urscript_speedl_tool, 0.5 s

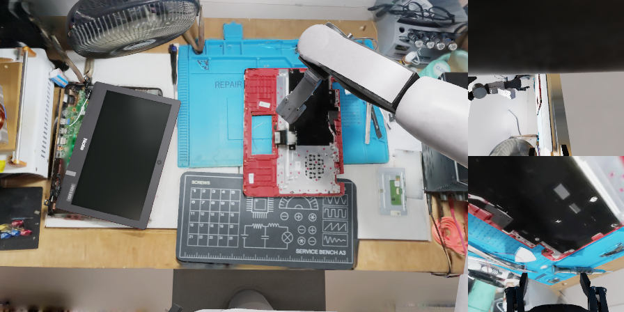R 224 930 395, 30 91 30, -70 0 72, 70. L -119 963 -113, 55 11 82, -6 99 -10, 36. Camera 987, 0 98 21, 100 0 0

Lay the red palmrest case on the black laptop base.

speedl(in_tool([0.011, 0.002, 0.033, 0.00, -0.01, 0.00]), a=5) # right
rq_move(0) # right
speedl(in_tool([0.000, 0.000, 0.000, 0.00, 0.00, 0.00]), a=5) # left
rq_move(128) # left
